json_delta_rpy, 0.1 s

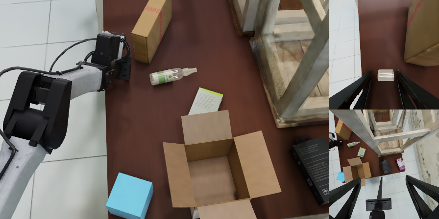R 278 -360 496, 48 0 -88, -1 -100 0, 98. L 654 162 16, 71 -6 -70, -9 -100 0, 52. Camera 0 -4 850, 51 2 -86, 1 -100 -1

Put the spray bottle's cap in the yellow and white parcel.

{"left": {"grip": 0.42}}
